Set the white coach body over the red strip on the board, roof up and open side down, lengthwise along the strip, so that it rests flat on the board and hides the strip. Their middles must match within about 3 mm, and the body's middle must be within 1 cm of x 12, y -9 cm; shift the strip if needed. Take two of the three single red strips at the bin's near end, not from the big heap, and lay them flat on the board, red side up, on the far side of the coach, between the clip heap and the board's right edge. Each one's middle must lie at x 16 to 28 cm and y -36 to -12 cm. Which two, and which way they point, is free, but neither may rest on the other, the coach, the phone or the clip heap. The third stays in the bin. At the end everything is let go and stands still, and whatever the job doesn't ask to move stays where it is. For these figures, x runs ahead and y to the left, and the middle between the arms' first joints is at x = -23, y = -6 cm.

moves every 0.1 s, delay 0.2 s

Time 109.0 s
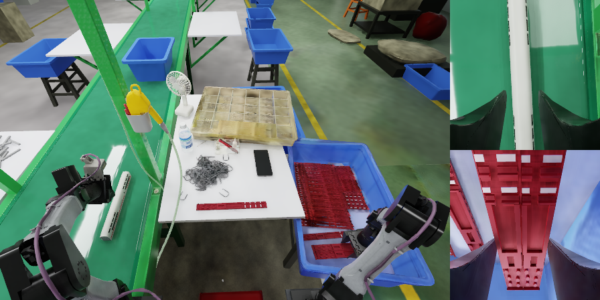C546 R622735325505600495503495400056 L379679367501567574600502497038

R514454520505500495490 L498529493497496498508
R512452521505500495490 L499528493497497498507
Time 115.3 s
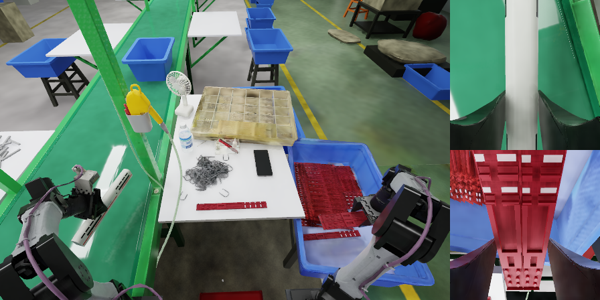C546 R619693340508600499506498400056 L380675350523570567595496470032

R476497509500505499490 L502503493504515501490
R472498510500505499490 L505504489502516500490
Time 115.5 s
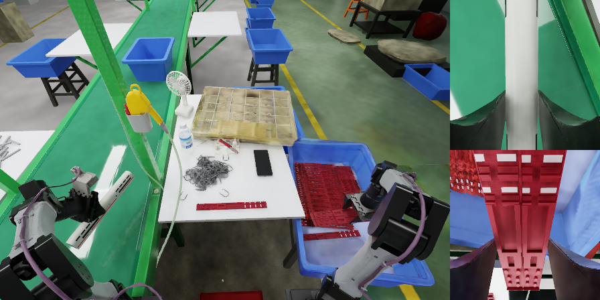C546 R613693344507600499507498400056 L381673347529570566593498462032

R464498515500504499490 L505504486502518500490
R474498509500505499490 L502504493503514501490
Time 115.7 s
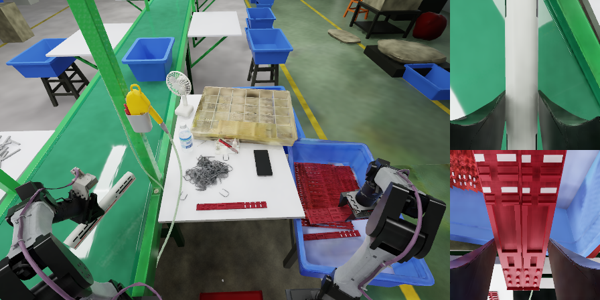C546 R609693346507600499506498400056 L381673346533569564590499456032

R475498509500506499490 L503504495504514501490
R473498511500506498490 L506504492502515499490
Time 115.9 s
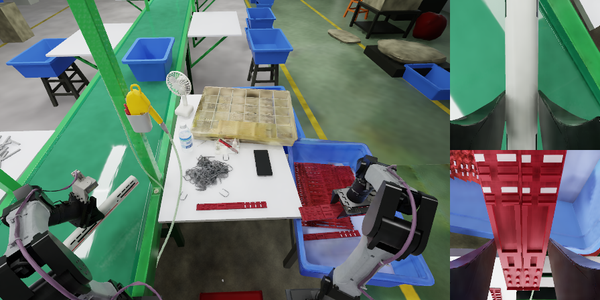C546 R602693349507600499507498400056 L382673343538569561586498449032

R466499516500504499490 L508504488502517499490
R477498512501504499490 L504504494503513500490
